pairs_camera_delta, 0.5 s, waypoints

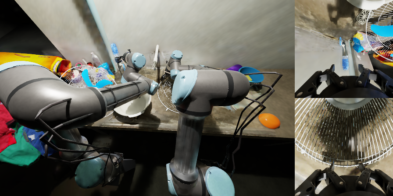R 171 -184 978, -11 36 93, -74 59 -32, 88. L -189 -320 782, -48 -39 78, -85 44 -30, 87. Camera 772, -5 -51 -86

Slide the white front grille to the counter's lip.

R: position x=+26 y=+23 z=-16 rotation rx=+0.2 ry=+0.0 rz=+0.1 | L: position x=+0 y=+0 z=+0 grip=+1
